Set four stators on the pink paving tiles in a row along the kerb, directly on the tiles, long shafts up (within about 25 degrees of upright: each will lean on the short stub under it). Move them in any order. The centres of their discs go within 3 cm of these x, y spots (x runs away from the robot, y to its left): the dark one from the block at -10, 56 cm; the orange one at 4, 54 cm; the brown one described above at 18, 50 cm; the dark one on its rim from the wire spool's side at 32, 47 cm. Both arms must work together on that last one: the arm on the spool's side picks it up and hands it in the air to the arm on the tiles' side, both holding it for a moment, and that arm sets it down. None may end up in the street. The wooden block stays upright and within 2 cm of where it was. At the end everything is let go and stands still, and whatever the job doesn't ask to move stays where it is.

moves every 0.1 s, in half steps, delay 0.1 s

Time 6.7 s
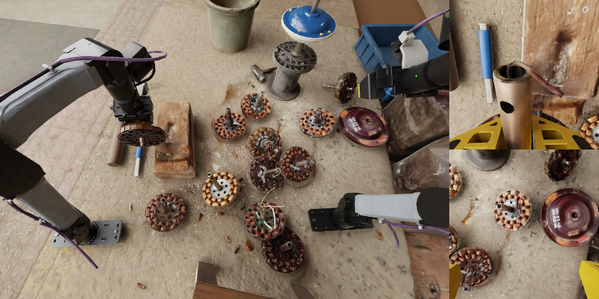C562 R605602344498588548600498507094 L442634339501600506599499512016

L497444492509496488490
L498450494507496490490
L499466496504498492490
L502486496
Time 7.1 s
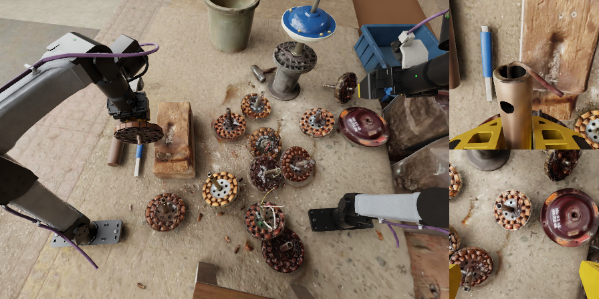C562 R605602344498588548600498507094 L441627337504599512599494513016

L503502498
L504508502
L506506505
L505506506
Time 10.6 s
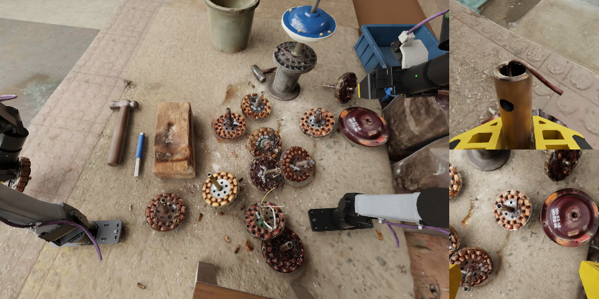C562 R605602344498588548600498507094 L330652299436561453450514585017

L478430464465504541490
L476432471467502539490
L475436476470502537490
L476442481471502534490
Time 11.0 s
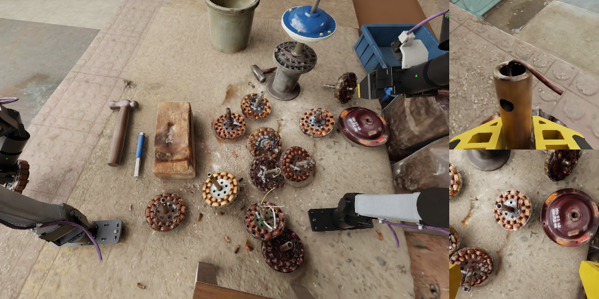C562 R605602344498588548600498507094 L330649296434556450449515585017

L479446481473502530490
L481452484475502526490
L485456486478502524490
L486462488481502521490
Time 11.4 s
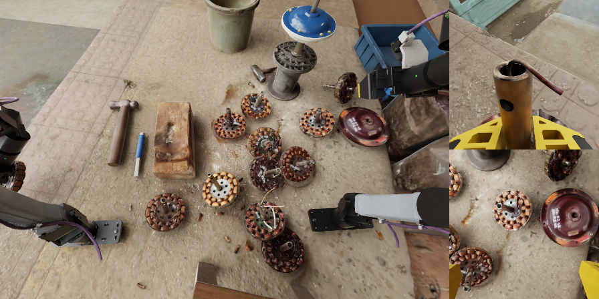C562 R605602344498588548600498507094 L329647295431550448449517584017

L487468492484502519490
L488472494487502517490
L491478494490500513490
L492484496493500510490
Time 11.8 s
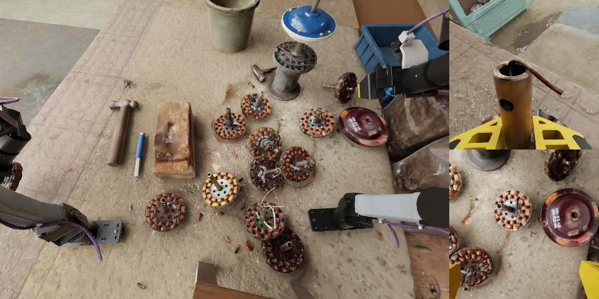C562 R605602344498588548600498507094 L328644294428544446449518584017

L493488498493500508490
L494490499495500506490
L494490499495500506490
L494490499496500505490
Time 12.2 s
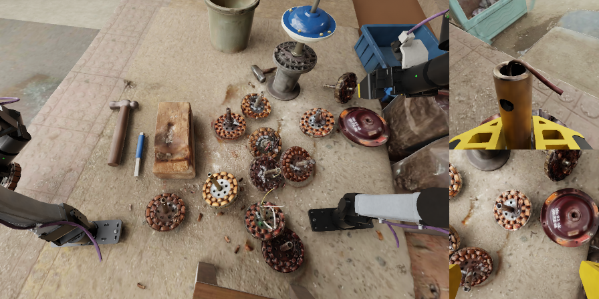C562 R605602344498588548600498507094 L328644294428544446448518584017

L494512499496500505490
L494534499496500505490
L494556499496500505490
L494572502496500505490
L492570506499500506490
L489560508502500509490
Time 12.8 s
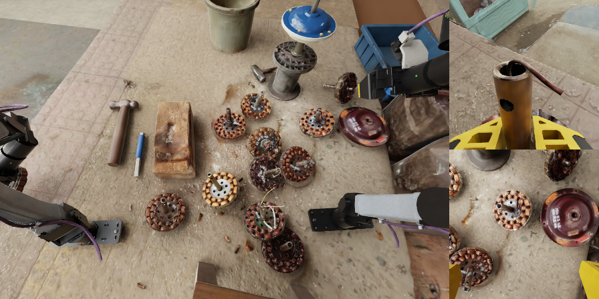C562 R605602344498588548600498507094 L329653293429543445449522583017

L490546510504500509490
L492542509505500506490
L502552506506500495490
L511564502508500487490
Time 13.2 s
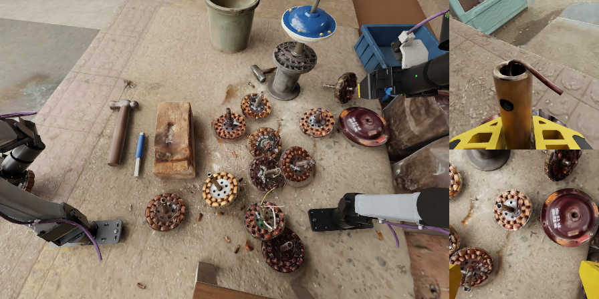C562 R605602344498588548600498507094 L328657294428543445448519583017

L511556502507500485536
L510548503506500488536
L508540504506500488528
L513554508511498482500
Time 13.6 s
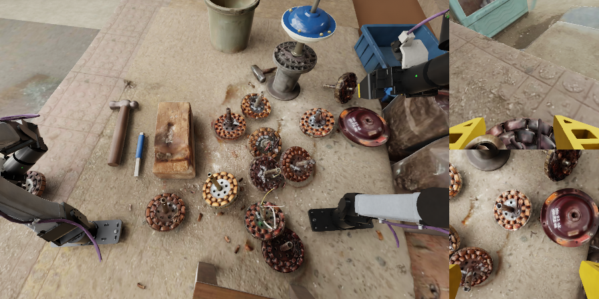C562 R605602344498588548600498507094 L328656293426538444448520583051

L516560508515498477500
L516564508517498475500
L514544512513498483518
L512524513509500488518
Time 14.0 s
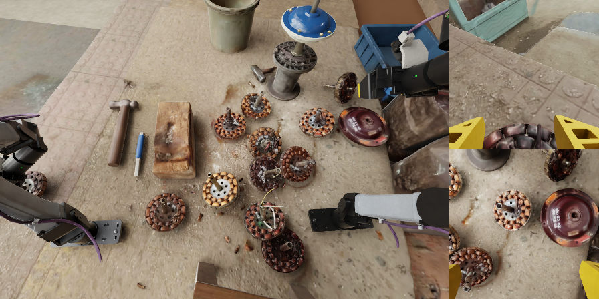C562 R605602344498588548600498507094 L327656293425537445448519583060

L527502523507500492510
L538482531505500494500
L559464543505508484500
L579458543502516469500
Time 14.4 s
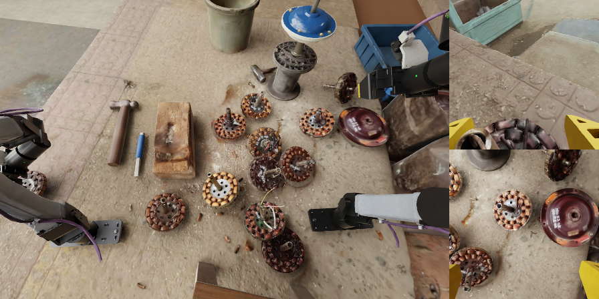C562 R605602344498588548600498507094 L331650302420535451453515587069

L587460533501524457500
L589460526505528449500
L586470519503530443500
L583484518498536440500
